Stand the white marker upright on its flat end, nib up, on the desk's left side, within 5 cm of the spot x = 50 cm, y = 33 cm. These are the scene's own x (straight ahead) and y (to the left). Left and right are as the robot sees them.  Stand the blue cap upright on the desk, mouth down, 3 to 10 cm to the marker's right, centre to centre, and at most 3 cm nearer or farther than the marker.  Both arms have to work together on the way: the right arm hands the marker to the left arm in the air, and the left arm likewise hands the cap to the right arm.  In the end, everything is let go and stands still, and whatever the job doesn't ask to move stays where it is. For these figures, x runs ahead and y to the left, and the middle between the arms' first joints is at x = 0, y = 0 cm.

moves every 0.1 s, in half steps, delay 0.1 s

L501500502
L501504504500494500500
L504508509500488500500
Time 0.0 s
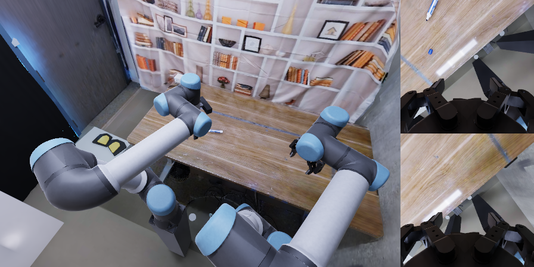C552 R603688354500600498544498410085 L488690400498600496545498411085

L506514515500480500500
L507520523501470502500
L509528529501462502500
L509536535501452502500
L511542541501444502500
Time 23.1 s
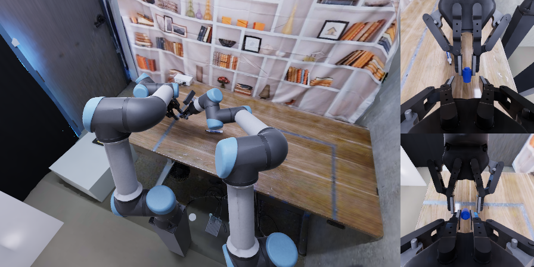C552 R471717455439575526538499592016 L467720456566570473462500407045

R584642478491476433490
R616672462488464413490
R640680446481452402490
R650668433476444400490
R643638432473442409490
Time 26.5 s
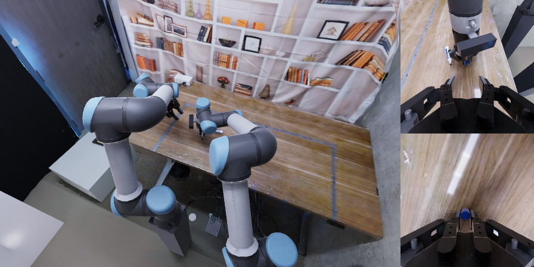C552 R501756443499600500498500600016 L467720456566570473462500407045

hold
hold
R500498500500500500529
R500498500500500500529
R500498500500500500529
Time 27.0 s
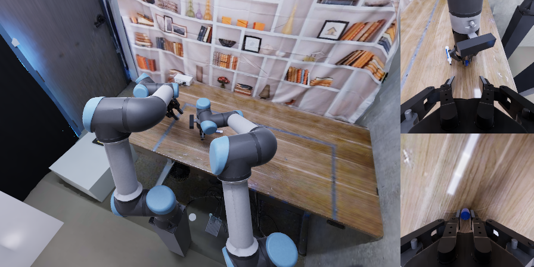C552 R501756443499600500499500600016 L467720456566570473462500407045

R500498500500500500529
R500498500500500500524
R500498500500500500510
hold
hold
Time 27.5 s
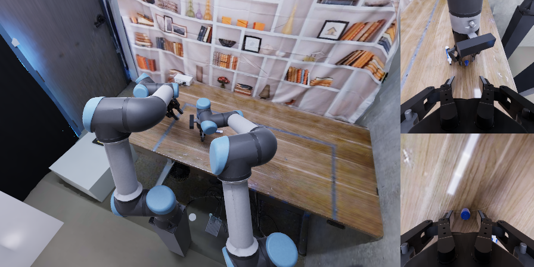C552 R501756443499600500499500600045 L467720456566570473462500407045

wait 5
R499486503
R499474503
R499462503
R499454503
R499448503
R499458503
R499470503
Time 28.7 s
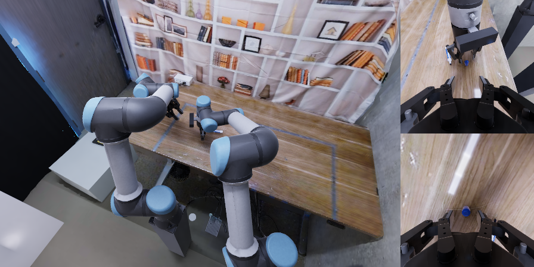C552 R501752442499600499499501600045 L467720456566570473462500407045

R499480503
R499488503
R499492503
R499492503
R499494503
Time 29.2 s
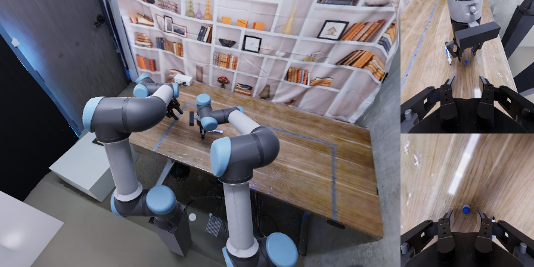C552 R501749442499600500499500600045 L467720456566570473462500407045

R499496503
hold
hold
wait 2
R548512535499508498500
R642534595499522498500
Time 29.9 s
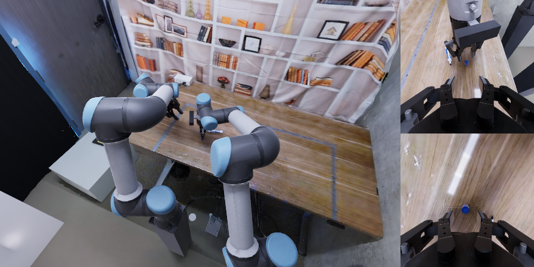C552 R501748443499600500499500600045 L467720456566570473462500407045

R693546622499530496500
R674546606499526496500
R630536574499520498500
R577526539499512498500
R540518519
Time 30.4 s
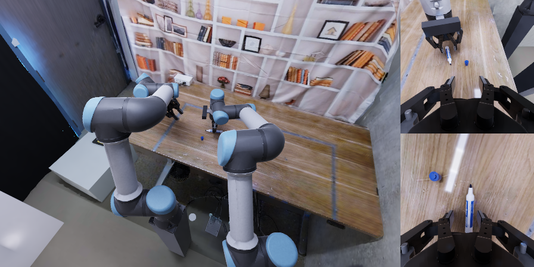C552 R522752457500600501510499599045 L467720456566570473462500407045

R520514507
R510512503
R506510500
R502508499
R499504498
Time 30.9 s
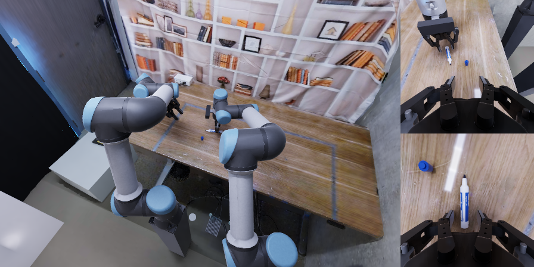C552 R526754459500600500512500599045 L467720456566570473462500407045

hold
hold
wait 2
R497508497500498500495
R495516498500498500495
R492522497500498500495
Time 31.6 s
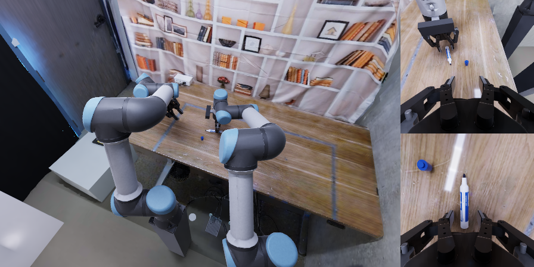C552 R526755459500600500513500599045 L467720456566570473462500407045

R492524497
R494524496
R495524498
R497520497
R497518497
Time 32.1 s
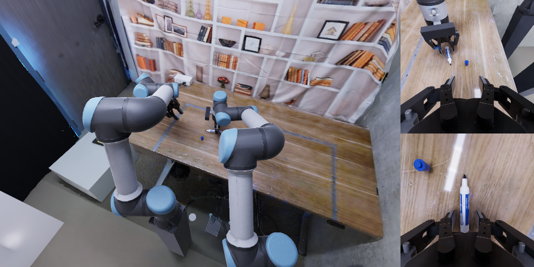C552 R525758459500600501512499599040 L467720456566570473462500407045

R497514497
R497510497
R497508497
R497506497
R499504496498498501460
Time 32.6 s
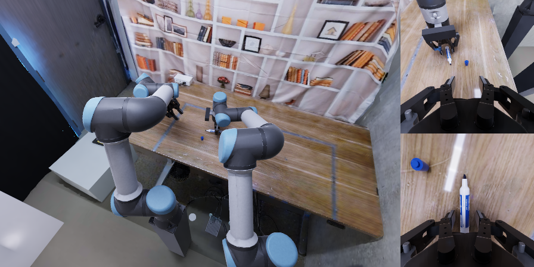C552 R525759458500600501512499599040 L467720456566570473462500407045

R499502498498498501460
R499500498498500501460
hold
R500498500500500500469
R501498502500500500483
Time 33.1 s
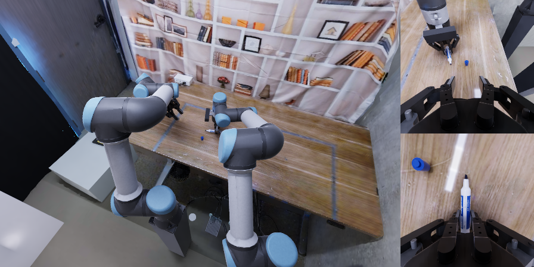C552 R525760458500600500511500599017 L467720456566570473462500407045

R501498502500500500483
R501498502500500500483
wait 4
R501488502
R501476502
R500464500
R501454502
R501458502
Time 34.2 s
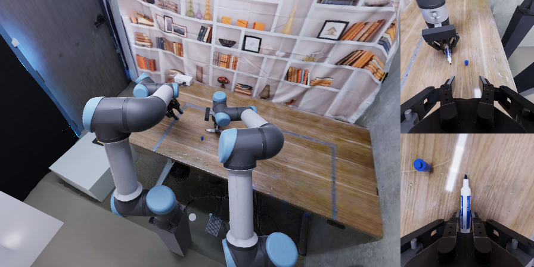C552 R525758458500600499511501599017 L467720456566570473462500407045

R501468502
R501476502
R501484502
R501486502
R501488502
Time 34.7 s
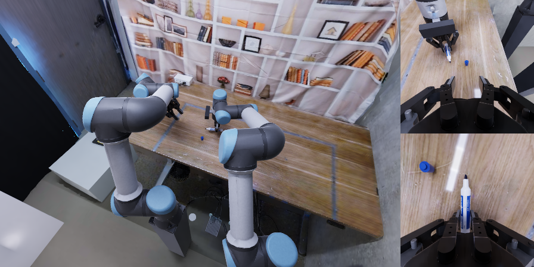C552 R525755458500600499511501599017 L467720456566570473462500407045

R501490502
R501492502
R500496500
hold
hold
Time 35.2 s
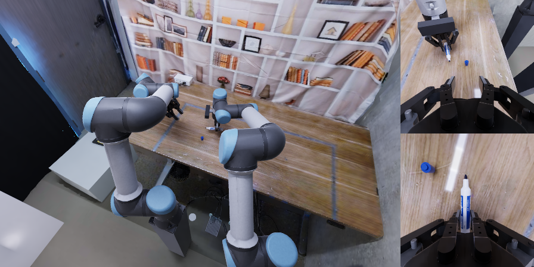C552 R525753458500600500511500599017 L467720456566570473462500407045

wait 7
R500500496501502504490
R503488486503506514490
R506470472505512528490
R511446455508518544490
R511422440512524560490
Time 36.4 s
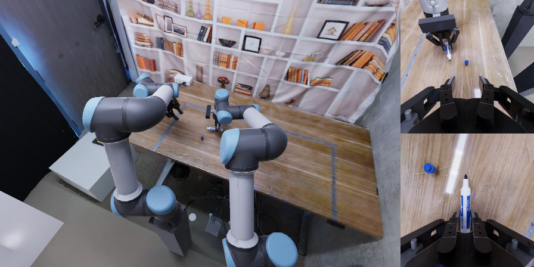C552 R525752457495600501513500599017 L467720456566570473462500407045

R512398425515528571490
R509380413518530581490
R506366403522530584490
R504360400525528582490
R501364403525526576490
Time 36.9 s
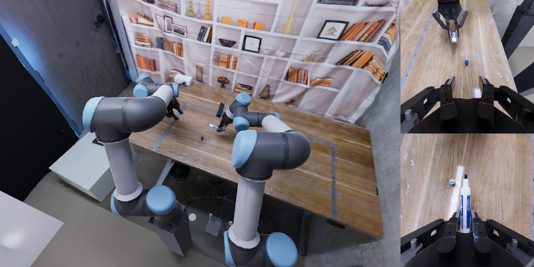C552 R527738445460591511527500596017 L467720456566570473462500407045

R501378414523522564490
R500406434519516548490
R500436457512510532490
R501462474507506519490
R501478487504502509490
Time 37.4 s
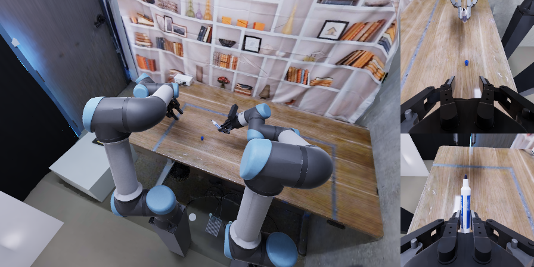C552 R527722433436573525537500593017 L467720456566570473462500407045

R500488494
R501494497
R500496500
hold
hold
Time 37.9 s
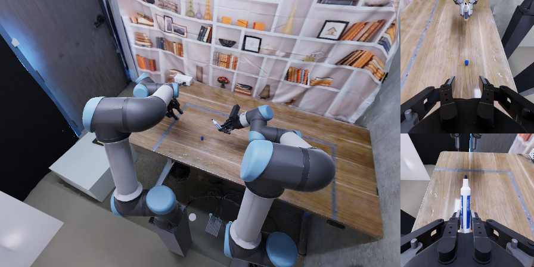C552 R527720432434571526538500593017 L467720456566570473462500407045

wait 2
L523494498
L580478486501500504500
L657456463502500506500
L727434432502500506500
L696440437
L714432411
L703432398
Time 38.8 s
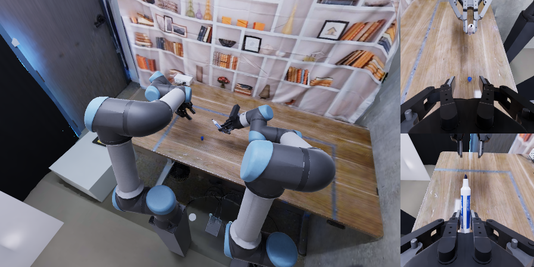C552 R527720432434570526538500593017 L490714451564572473462499407045

L675440402
L626456426
L577472451
L540484471
L520492486
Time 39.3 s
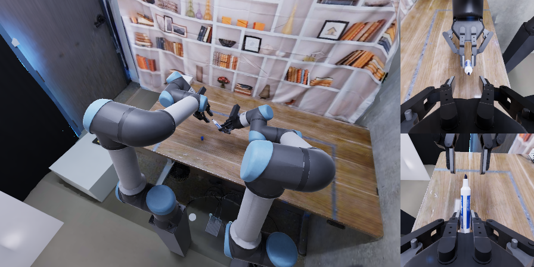C552 R527720432434571527538500593017 L513707439564572473462499407045

L510494492
L503496497
hold
hold
hold
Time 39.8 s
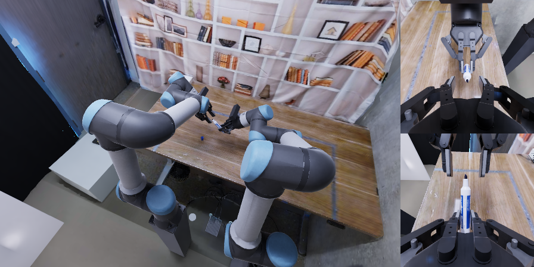C552 R527720432434571527538500593017 L514706438564572473462500408045

L496502501
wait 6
L506506500499500498495
L512512498499500498495
L515516494499500498495
L517520493
L518520491
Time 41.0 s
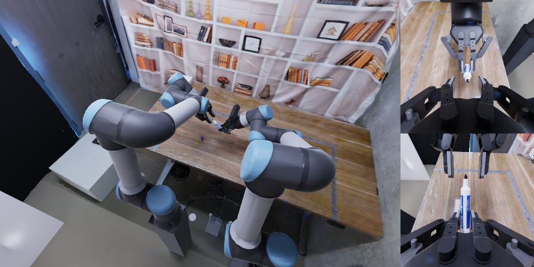C552 R527720432434571527538500593017 L515706438564572474462500407042

L516520492
L516518492
L514518492
L515516494
L513516495
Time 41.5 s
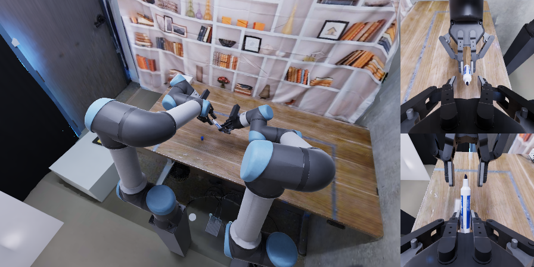C552 R527720432434571527538500593017 L517709437564572473462500407041

L513514495
L510512494
L510512494
L509510495
L507510495
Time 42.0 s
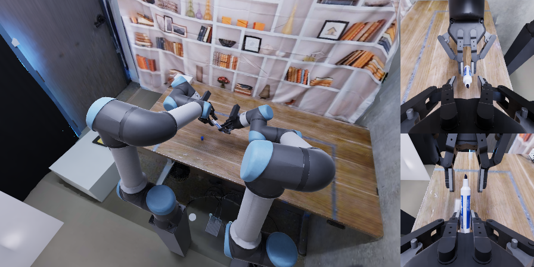C552 R527720432434571527538500593017 L519711436564572473462500407041

L507508495
L507508495
L507508495
L507510497
L507510497
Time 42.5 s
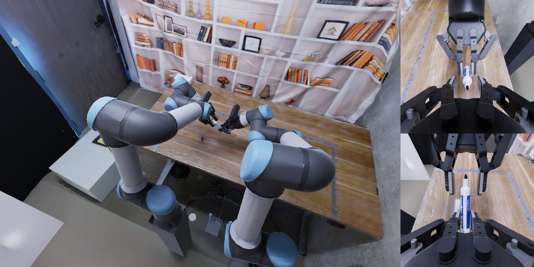C552 R527720432434571527538500593017 L519711436564572473462500407041

L507510497
L509510495
L509508495
L507508495
L507508495
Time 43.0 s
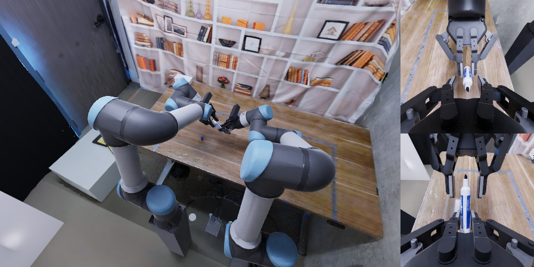C552 R527720432434571527538500593017 L520712435565572473462500407041

L505506496
L504504499
L504504499498500501460
L502504499498500501460
L502502499500500500460
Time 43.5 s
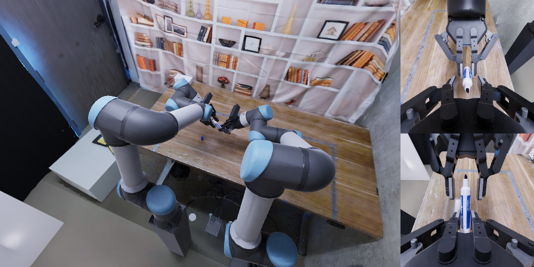C552 R527720432434571527538500593017 L521713435564572473462500407041

hold
L502500499500500500468
L500500500500500500482
L500500500500500500484
L500500500500500500484
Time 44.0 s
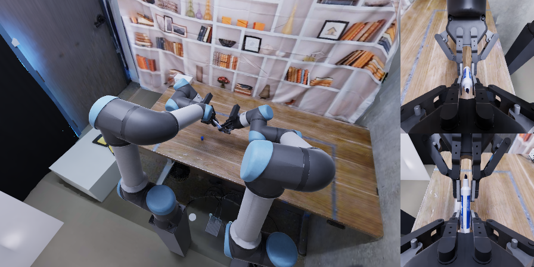C552 R527720432434571527538500593017 L521713435564572473462499407017

L500500500500500500484
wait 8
R500500500500500500528
R500500500500500500528
R500500500500500500528
R500500500500500500528
R500500500500500500524
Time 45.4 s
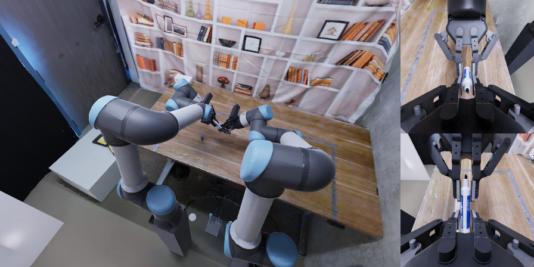C552 R527720432434571527538500593028 L521713435564572473462499407017

R500500500500500500510
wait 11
L496504501501500504490
L482520505505500513490
L464542512510500526490
L440562521516500541490
